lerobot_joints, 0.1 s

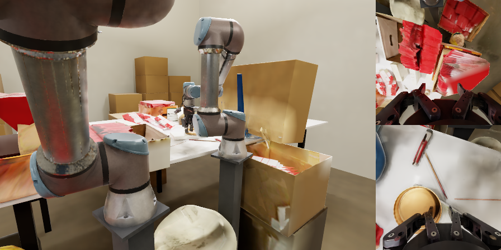R joints 56 -91 136 -134 -90 -36, 381 -407 58, 1 0 -100, -5 100 0, 47. L joints 71 -127 111 -102 -82 -14, 369 363 440, 50 -2 -86, 4 100 -1, 88. Camera -472 603 385, 63 -74 -21, -76 -65 0
{"right_j1.pos": 55.8, "right_j2.pos": -91.0, "right_j3.pos": 135.7, "right_j4.pos": -134.3, "right_j5.pos": -90.0, "right_j6.pos": -36.3, "right_grip.pos": 54, "left_j1.pos": 71.1, "left_j2.pos": -127.3, "left_j3.pos": 110.9, "left_j4.pos": -102.1, "left_j5.pos": -82.1, "left_j6.pos": -14.2, "left_grip.pos": 100}

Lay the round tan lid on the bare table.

{"right_j1.pos": 55.8, "right_j2.pos": -89.6, "right_j3.pos": 136.5, "right_j4.pos": -136.4, "right_j5.pos": -90.0, "right_j6.pos": -36.6, "right_grip.pos": 18, "left_j1.pos": 71.1, "left_j2.pos": -127.3, "left_j3.pos": 110.9, "left_j4.pos": -102.1, "left_j5.pos": -82.1, "left_j6.pos": -14.2, "left_grip.pos": 100}
